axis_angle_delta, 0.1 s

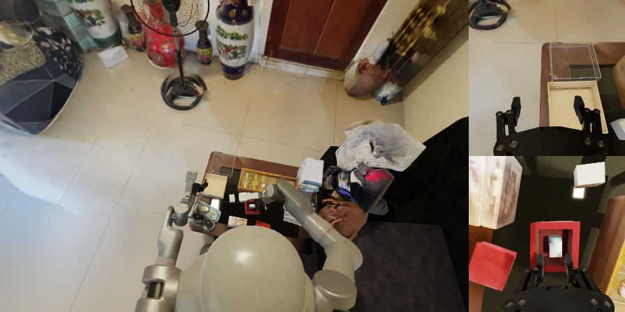R 376 -66 88, -3 32 -95, 100 10 0, 28. L 461 237 177, 81 -11 -58, -14 -99 -1, 69. Camera 69 42 1350, 42 1 -91, 6 -100 1

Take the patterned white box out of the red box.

right position: 0.4 0.3 0.0; rotation: -0.48 -0.29 0.83 1.4; gripper: 2.7
